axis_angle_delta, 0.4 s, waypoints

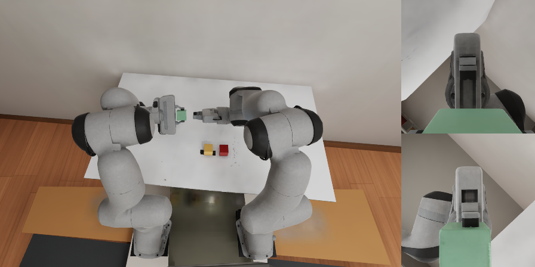R 477 49 177, -1 100 0, 71 1 -71, 78. L 480 115 175, 2 -100 0, 70 2 72, 47. Camera -134 26 1067, 49 0 -87, 1 -100 1

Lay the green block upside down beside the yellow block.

right position: 0.1 4.5 -0.1; rotation: 0.02 0.70 -0.72 0.2; gripper: 7.8
left position: 0.0 0.0 0.0; rotation: 0.14 0.57 -0.81 1.9; gripper: 4.0
